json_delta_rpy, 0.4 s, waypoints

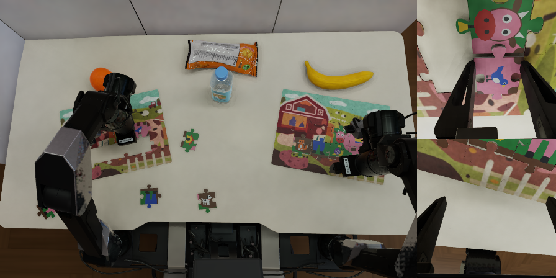R 222 -331 68, 0 1 -100, 11 -99 -1, 97. L 333 265 15, 0 0 -100, 97 22 0, 44. Camera 147 -2 849, 19 5 -98, 1 -100 -5

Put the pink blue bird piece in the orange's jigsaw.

{"right": {"position": {"x": -0.3, "y": 0.1, "z": 0.1}, "rotation": {"roll": -0.4, "pitch": 0.0, "yaw": -0.1}}, "left": {"position": {"x": 0.1, "y": -0.1, "z": -0.1}, "rotation": {"roll": 0.1, "pitch": 0.0, "yaw": 0.0}, "grip": 0.60}}
